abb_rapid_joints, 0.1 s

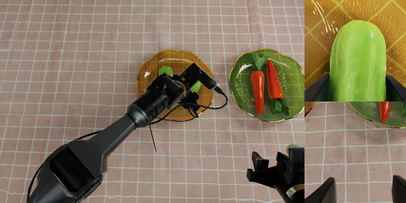R joints 0 44 -30 1 42 0, 210 -294 153, 58 0 -81, -1 -100 -1, 51. L joints -43 139 -120 -1 47 3, 422 -117 32, 31 -29 -90, -72 -69 -2, 46. Camera 154 -27 745, 31 2 -95, 1 -100 -2
T_ROB_R: MoveAbsJ [-0.2,44.5,-29.5,0.6,42.2,-0.3], vmax, fine, tool0;
T_ROB_R: g_MoveTo 51.0;
T_ROB_L: MoveAbsJ [-43.2,139.2,-120.3,-1.2,47.4,3.3], vmax, fine, tool0;
T_ROB_L: g_MoveTo 45.6;

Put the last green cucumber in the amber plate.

T_ROB_R: g_MoveTo 52.0;
T_ROB_L: MoveAbsJ [-43.6,138.9,-119.3,-2.0,46.9,4.0], vmax, fine, tool0;
T_ROB_L: g_MoveTo 0.3;
